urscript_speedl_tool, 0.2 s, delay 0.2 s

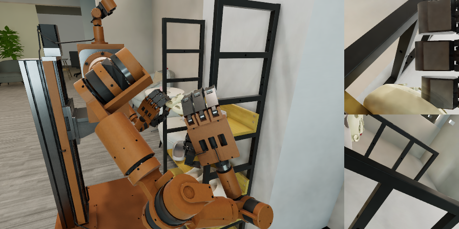R 87 258 641, 10 24 97, -48 86 -16, 81, tips -133 -43 139, -184 -134 130, -161 -164 126, -135 -189 114. L -28 363 1196, 58 -1 81, -9 -99 6, 29, tips -137 63 125, -129 102 125, -100 123 123, -76 146 111. Camera 1230, 0 34 94, 100 0 0

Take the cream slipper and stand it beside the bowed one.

speedl(in_tool([0.000, 0.000, 0.000, 0.00, 0.00, 0.00]), a=5) # right
rq_move(76) # right
set_thumb([0.000, 0.000, 0.000]) # right
set_index([0.000, 0.000, 0.000]) # right
set_middle([0.000, 0.000, 0.000]) # right
set_ring([0.000, 0.000, 0.000]) # right
speedl(in_tool([0.002, 0.002, -0.001, 0.00, 0.00, 0.00]), a=5) # left
rq_move(160) # left
set_thumb([0.001, -0.012, 0.012]) # left
set_index([-0.048, 0.046, 0.013]) # left
set_middle([-0.066, 0.069, 0.020]) # left
set_ring([-0.060, 0.068, 0.020]) # left
